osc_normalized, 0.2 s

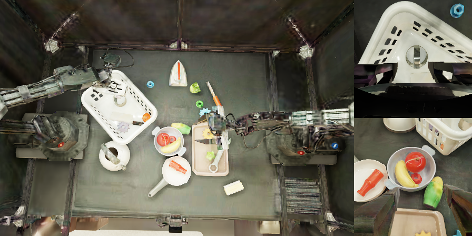R 3 -69 160, -7 84 -54, 99 12 6, 52. L 166 262 113, 16 -3 -99, -25 -97 -2, 51. Camera -167 11 1013, 25 -1 -97, 2 -100 1

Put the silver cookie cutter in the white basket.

[0.000, 0.000, 0.000, 0.000, 0.000, 0.000, -1.00, 0.001, 0.001, 0.120, 0.000, 0.000, 0.000, -1.00]
